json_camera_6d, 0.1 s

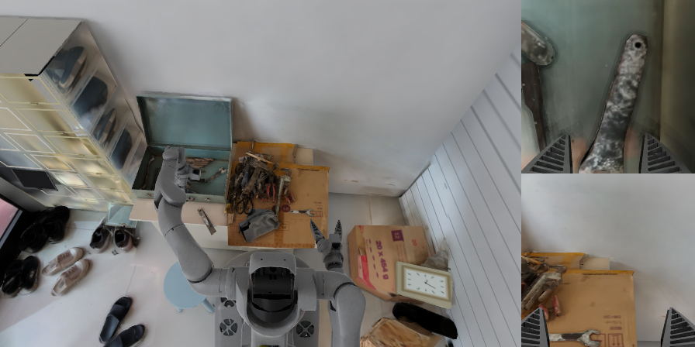R 301 228 1324, 2 -61 79, 100 3 -1, 119. L -412 90 1595, -5 54 84, -9 83 -55, 71. Camera 1411, 0 -54 -84
{"right": {"position": [0.301, 0.228, 1.324], "rotation": [0.023, -0.793, -0.609, 0.999, 0.033, -0.005], "gripper": 0.119}, "left": {"position": [-0.412, 0.090, 1.595], "rotation": [0.995, 0.100, -0.003, -0.085, 0.833, -0.547], "gripper": 0.071}}

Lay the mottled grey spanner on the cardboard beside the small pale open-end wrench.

{"right": {"position": [0.301, 0.228, 1.324], "rotation": [0.023, -0.793, -0.609, 0.999, 0.033, -0.005], "gripper": 0.119}, "left": {"position": [-0.408, 0.090, 1.597], "rotation": [0.995, 0.098, -0.010, -0.088, 0.836, -0.541], "gripper": 0.073}}
